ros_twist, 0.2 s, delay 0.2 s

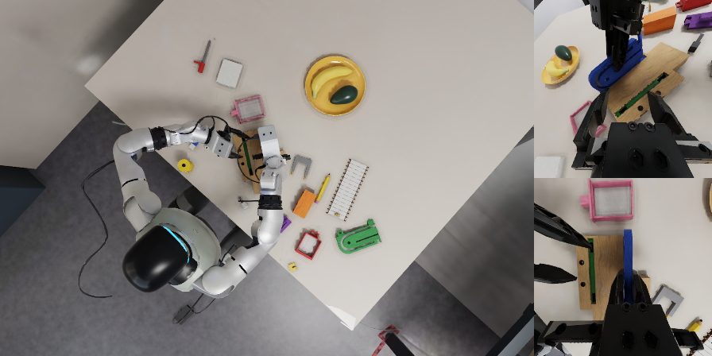R 371 36 62, 26 44 -86, 85 -53 -1, 11. L 317 91 70, 46 -73 -50, -88 -31 -35, 61. Camera 266 -65 1327, 3 3 -100, 71 -70 0

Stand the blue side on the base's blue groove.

right_twist: {linear: {x: 0.001, y: -0.003, z: -0.003}, angular: {x: 0.01, y: 0.00, z: -0.02}}
right_gripper: {position: 0.026}
left_twist: {linear: {x: 0.000, y: 0.000, z: 0.000}, angular: {x: 0.00, y: 0.00, z: 0.00}}
left_gripper: {position: 0.060}
